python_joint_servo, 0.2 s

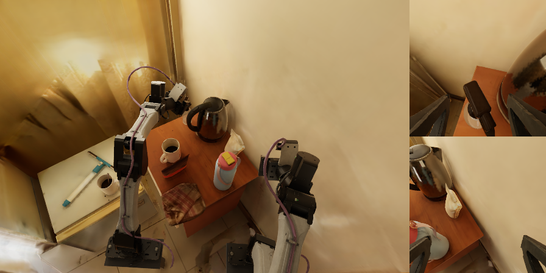R joints -18 50 59 -45 -17 -10, 273 -267 309, 82 3 -57, 2 -100 -2, 90. L joints -5 137 117 -16 32 20, 630 91 174, 64 -58 -51, -66 -75 1, 59. Camera -96 -27 1000, 54 1 -84, 5 -100 2
right.servo_j([-0.315, 0.870, 1.021, -0.790, -0.290, -0.181])
right.gripper.move(0.090)
left.servo_j([-0.079, 2.392, 2.035, -0.279, 0.552, 0.351])
left.gripper.move(0.059)

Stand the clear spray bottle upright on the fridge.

left.servo_j([-0.088, 2.425, 2.080, -0.299, 0.523, 0.342])
left.gripper.move(0.060)
